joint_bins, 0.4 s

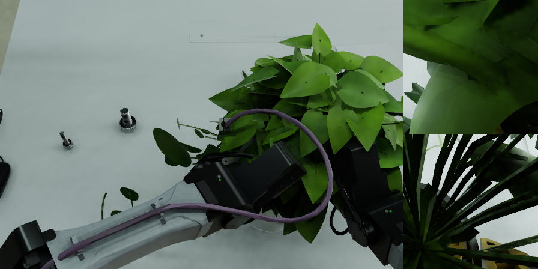R joints 22 70 49 -26 11 21, 328 -216 164, 69 6 -72, -2 -99 -11, 12. L joints -59 117 100 -42 -36 -49, 336 -70 166, 72 -6 -69, -2 -100 6, 13. Camera -4 -4 876, 48 0 -88, 0 -100 0

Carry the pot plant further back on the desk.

128 125 134 132 127 128 0 129 126 132 130 125 128 0
